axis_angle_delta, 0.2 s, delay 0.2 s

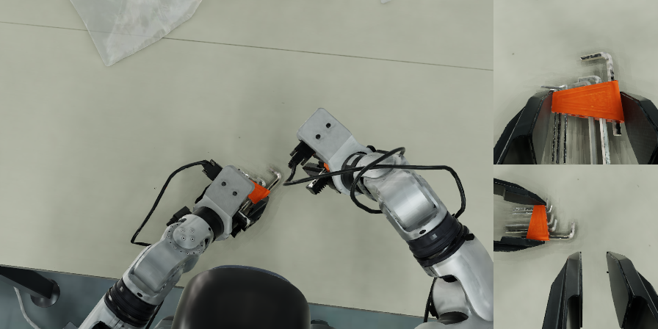R 322 -53 95, 32 51 -80, 84 -54 -1, 19. L 292 31 17, 70 -45 -56, -54 -84 0, 50. Camera -1 -10 1048, 31 5 -95, 15 -99 0

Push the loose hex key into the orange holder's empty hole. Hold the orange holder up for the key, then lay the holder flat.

right position: 0.3 -1.5 0.1; rotation: 0.74 0.61 0.29 0.5; gripper: 2.0
left position: -0.5 -0.7 -0.6; rotation: -0.03 -0.99 0.12 0.2; gripper: 0.9
